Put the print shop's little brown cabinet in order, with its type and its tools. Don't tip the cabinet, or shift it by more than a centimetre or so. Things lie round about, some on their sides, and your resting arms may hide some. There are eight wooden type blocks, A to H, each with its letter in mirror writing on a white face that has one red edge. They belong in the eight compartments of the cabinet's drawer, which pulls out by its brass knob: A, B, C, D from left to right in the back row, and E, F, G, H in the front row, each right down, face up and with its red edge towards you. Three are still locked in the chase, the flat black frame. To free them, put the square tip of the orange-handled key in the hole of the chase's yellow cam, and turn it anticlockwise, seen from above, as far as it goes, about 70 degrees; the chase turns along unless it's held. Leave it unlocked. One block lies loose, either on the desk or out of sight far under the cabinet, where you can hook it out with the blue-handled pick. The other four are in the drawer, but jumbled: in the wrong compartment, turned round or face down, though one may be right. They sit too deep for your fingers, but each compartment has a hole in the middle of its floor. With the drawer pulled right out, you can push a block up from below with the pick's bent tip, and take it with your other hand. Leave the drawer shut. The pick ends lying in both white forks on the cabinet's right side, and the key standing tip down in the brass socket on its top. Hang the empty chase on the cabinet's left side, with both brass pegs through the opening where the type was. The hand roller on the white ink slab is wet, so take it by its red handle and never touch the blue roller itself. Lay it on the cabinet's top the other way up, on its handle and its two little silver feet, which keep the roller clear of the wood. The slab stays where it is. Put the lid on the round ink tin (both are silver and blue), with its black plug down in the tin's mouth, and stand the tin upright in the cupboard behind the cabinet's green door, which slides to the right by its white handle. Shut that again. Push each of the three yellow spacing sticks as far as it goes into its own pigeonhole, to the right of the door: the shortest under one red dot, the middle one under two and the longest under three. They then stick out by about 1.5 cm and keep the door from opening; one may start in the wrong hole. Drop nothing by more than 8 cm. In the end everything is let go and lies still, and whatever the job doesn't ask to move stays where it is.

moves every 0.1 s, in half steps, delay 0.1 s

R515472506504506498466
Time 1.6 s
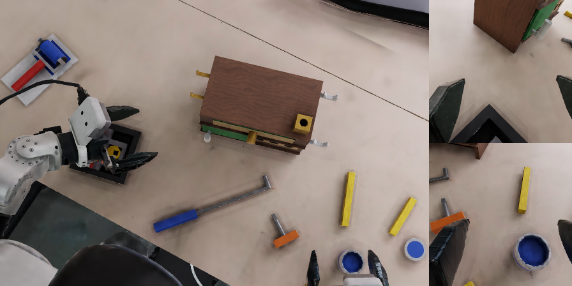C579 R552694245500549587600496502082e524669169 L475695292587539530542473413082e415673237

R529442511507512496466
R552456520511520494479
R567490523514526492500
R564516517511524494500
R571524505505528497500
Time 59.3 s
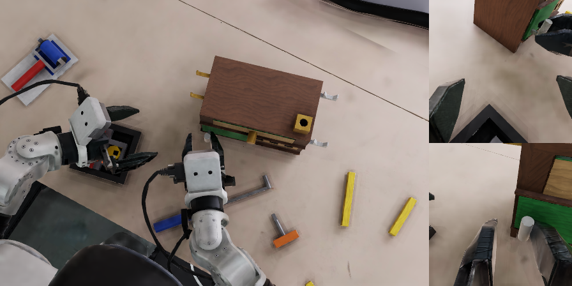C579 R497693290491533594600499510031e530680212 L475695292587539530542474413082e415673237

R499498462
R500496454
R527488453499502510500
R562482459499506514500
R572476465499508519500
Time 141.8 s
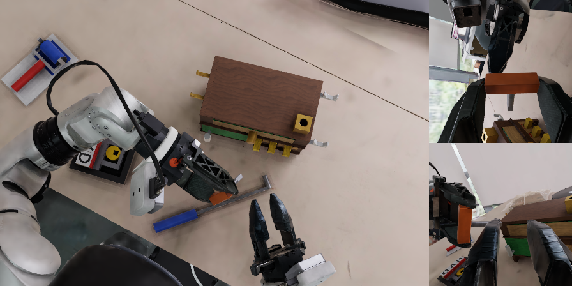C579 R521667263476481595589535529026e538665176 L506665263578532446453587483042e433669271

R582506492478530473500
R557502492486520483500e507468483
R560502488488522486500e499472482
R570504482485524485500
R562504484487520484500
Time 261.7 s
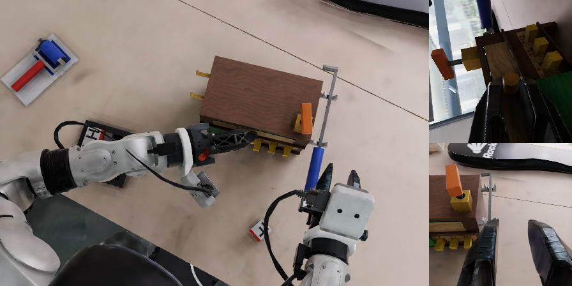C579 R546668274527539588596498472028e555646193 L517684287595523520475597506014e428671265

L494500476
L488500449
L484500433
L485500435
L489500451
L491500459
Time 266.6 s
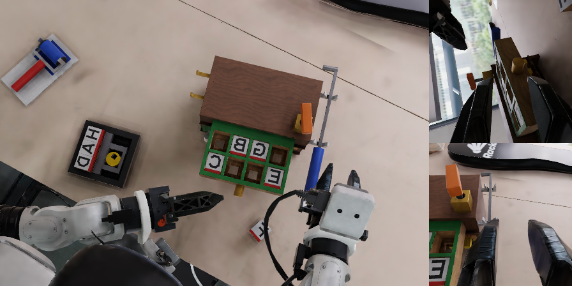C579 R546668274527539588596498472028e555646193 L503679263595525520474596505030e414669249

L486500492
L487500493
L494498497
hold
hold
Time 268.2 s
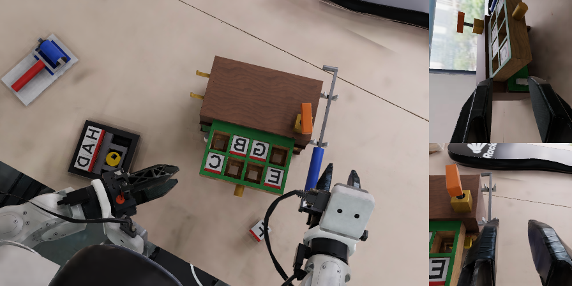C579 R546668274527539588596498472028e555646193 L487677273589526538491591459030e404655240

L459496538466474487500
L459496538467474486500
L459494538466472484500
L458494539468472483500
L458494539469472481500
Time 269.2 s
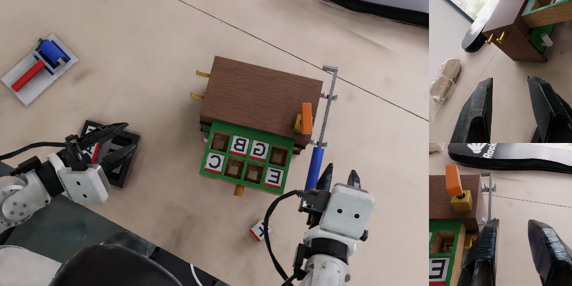C579 R546668274527539588596498472028e555646193 L470675287577527558534560427030e402650231

L452498538473472476500
L450496539472472474500
L450496539474472473500
L449496540476470472500
L447496540477470471500
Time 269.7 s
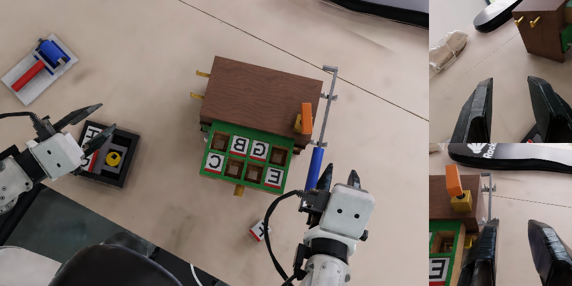C579 R546668274527539588596498472028e555646193 L462674294571525566555539426030e402651228

L447496540477470471500
L449496540480472472500
L455496534484476475500
L461496528488480479500
L472498520493486488500
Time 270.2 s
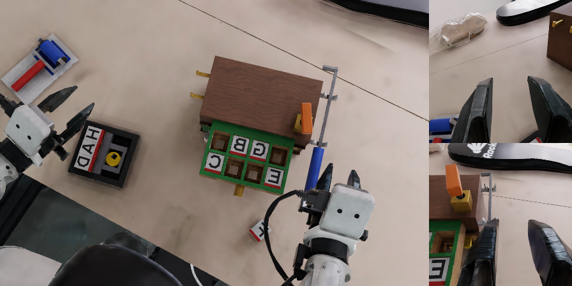C579 R546668274527539588596498472028e555646193 L454673300563522575573516434030e403653226

L476498518494488489500
L476498518492488490500
L473496517492488490500
L473496517494488489500
L476496518494488489500
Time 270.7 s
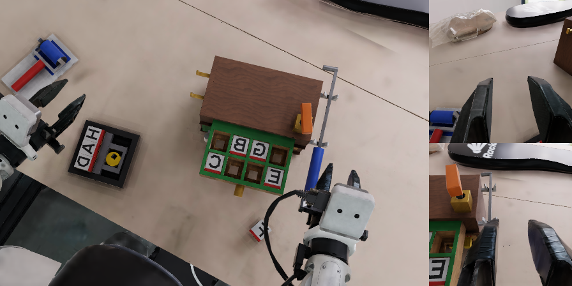C579 R546668274527539588596498472028e555646193 L450673303559521578578506438030e403654226

L476498518494488489500
L480498513496490493500
L483496511498492496500
L486498508
L488498507
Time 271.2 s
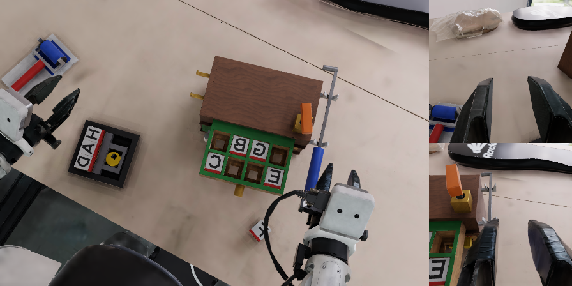C579 R546668274527539588596498472028e555646193 L448673305557521580581500442030e403654227

L489496506
L489496506
L489496506
L493498504
hold
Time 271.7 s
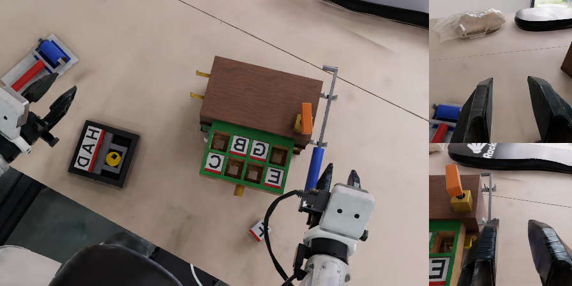C579 R546668274527539588596498472028e555646192 L447672306555520581582500443030e403654227

hold
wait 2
R493484492512500493508
R489468483525500484508
R486454478535498476505
R482448480539498472500
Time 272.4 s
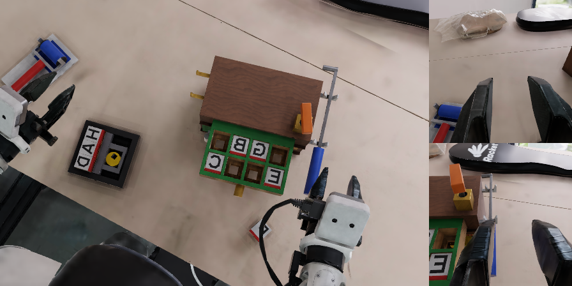C579 R545666271529532590596496471035e554647190 L447672306555520581583500444030e403654227

R482460480536498466500
R479476478534498463500
R478498476525496459500
R477508474520496457500
R478520476510496456500
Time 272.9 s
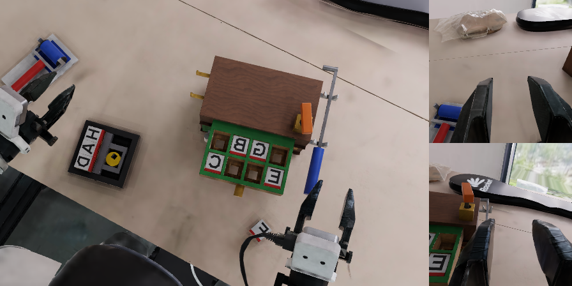C579 R542662266533502594592476469035e550652183 L447672306555520581583500444030e403654227

R478532476505496454500
R478544476497494456500
R478558476490494457500
R479560478487492464500
R480558481488494470500
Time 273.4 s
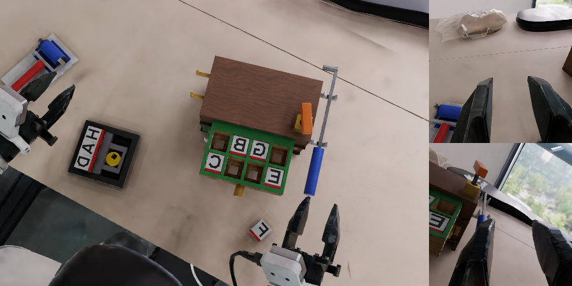C579 R539670262529493595581449472035e547656180 L447672306555520581583500444030e403654227

R484552484488494477500
R487538489490496485500
R489532497492496489500
R490528503492496490500
R491524505493496492500
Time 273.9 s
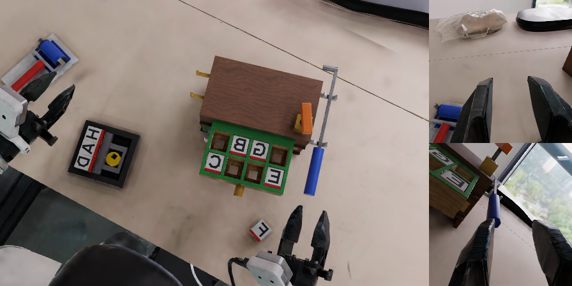C579 R537678261526495597572435478035e546658180 L447672306555520581583500444030e403654227

R491522505492496493500
R491522505493498495500
R491522505494498494500
R491522505494498494500
R492516502496496497500
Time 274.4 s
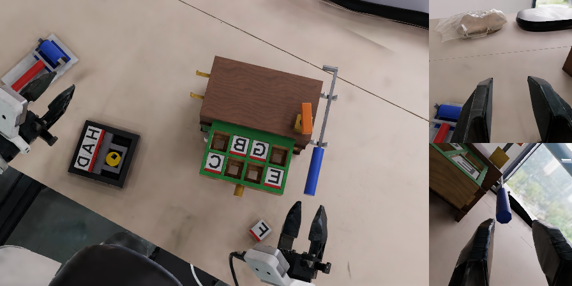C579 R537682263525497597569430480035e545661182 L447672306555520581583500444030e403654227

R491510500
R489504497
R489504497
R489504497
R489502497
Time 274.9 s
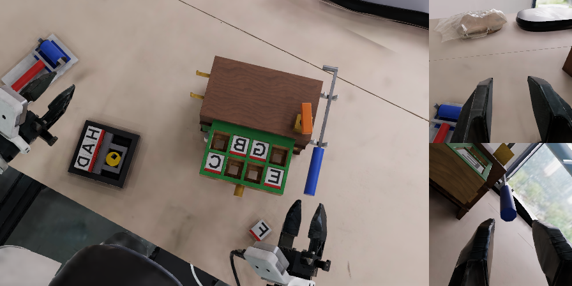C579 R537683263524498597568429481035e545661182 L447672306555520581583500444030e403654227

R492502498
R495502498
hold
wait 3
R504498516498500496500
R509498534498502492500
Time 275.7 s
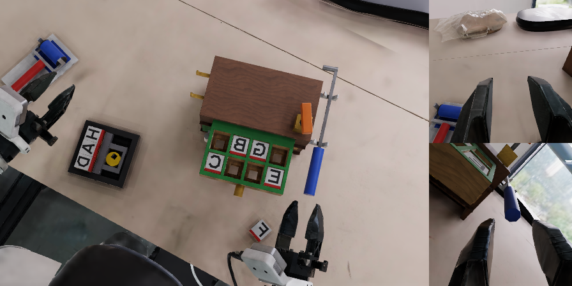C579 R536683263523498597569430483035e545662183 L447672306555520581583500444030e403654227

R511498528499502494500
R514502526
R514504526
R515500531
R512502518498502496500
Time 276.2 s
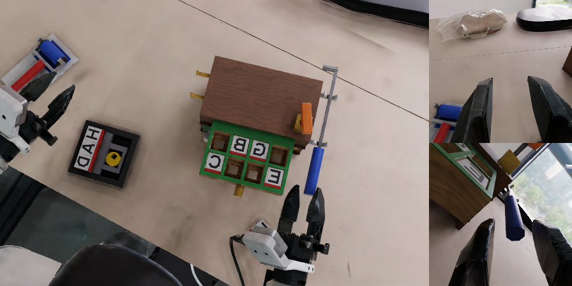C579 R537682270522498597567428483035e545664186 L447672306555520581583500444030e403654227

R513502516
R511500517
R511500519
R512500518
R512500518
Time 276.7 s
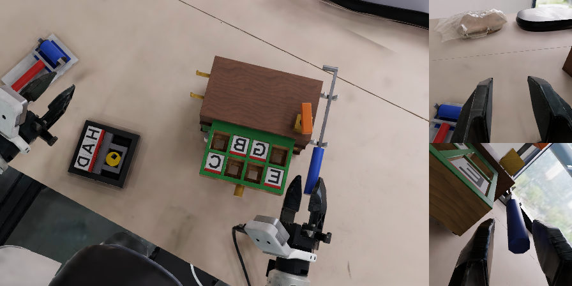C579 R538683273522498598566427484035e546666189 L447672306555520581583500444030e403654227

R512498518
R511498512
R510498506
R508498502
R508496502
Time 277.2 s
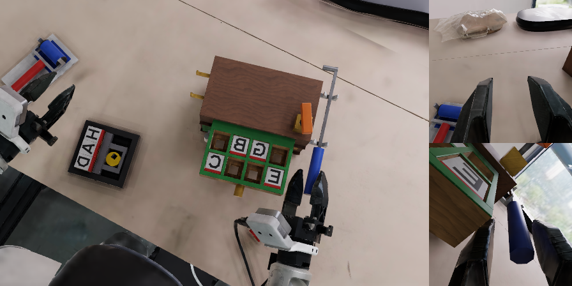C579 R539683275522498597566427484035e546666191 L447672306555520581583500444030e403654227

R508496502
R508496502
R506498503
R504498503
hold
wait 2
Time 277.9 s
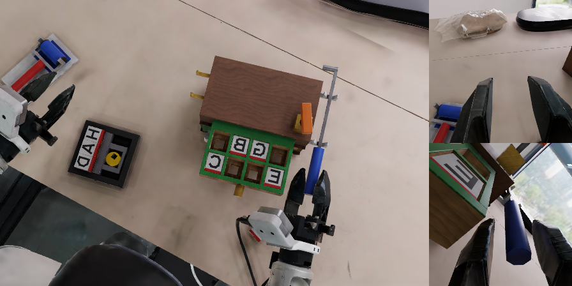C579 R539683275523498597566427483035e546666191 L447672306555520581583500444030e403654227

R500498500501500502465
R500498500501500502465
R500498500500500500479
R498500501500500500485
R498500501500500500485
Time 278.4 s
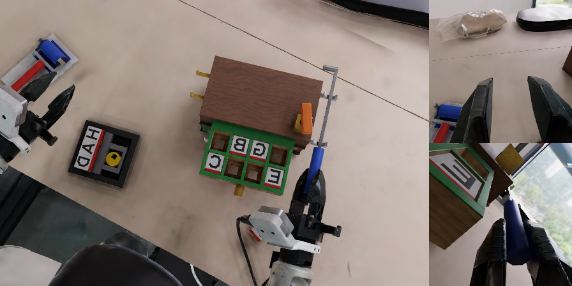C579 R540683275523498597566427483016e546666191 L447672306555520581583500444030e403654227

R498500501500500500485
R500496500
R500490500
R500484500
R500482500
R500488500505500513490
R500492500508500527490
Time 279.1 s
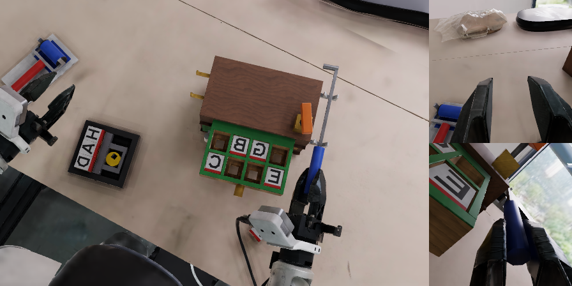C579 R539681275523499597567428483016e546666190 L447672306555520581583500444030e403654227

R502496499509500538490
R502498499509500541490
R502498499510500540490
R502498499510500540490
R502500499510500540490
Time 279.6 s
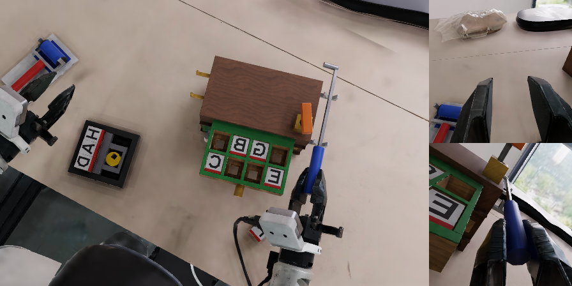C579 R539680275524499597583449479016e545667189 L447672306555520581583500444030e403654227

R502500499511500542490
R502498499511500542490
R504498498510500540490
R504498498509500541490
R504500498509500541490
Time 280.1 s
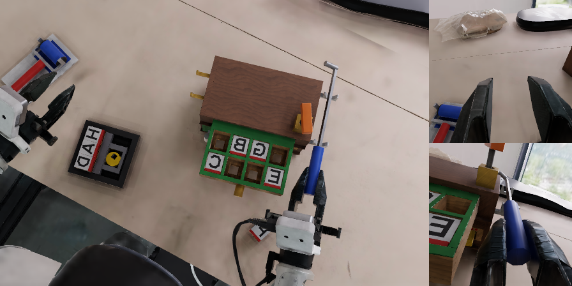C579 R539680275524499597594477477016e542669188 L447672306555520581583500444030e403654227

R502500499510500543490
R502500499511500542490e479516491
R502498499511500542490e479516491
R504498498510500540490
R504498498510500540490
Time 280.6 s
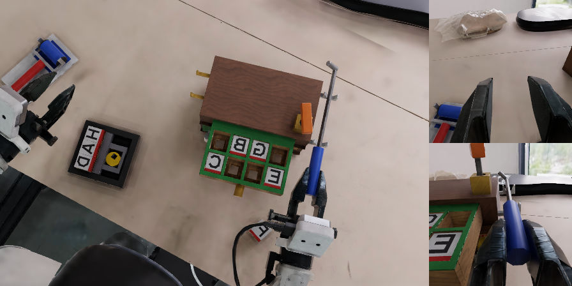C579 R539681275524500597597508476016e539671186 L447672306555520581583500444030e403654227

R503500496509500541490
R503500496509500541490
R503500496509500541490
R499496498511500542490
R499496498511500542490
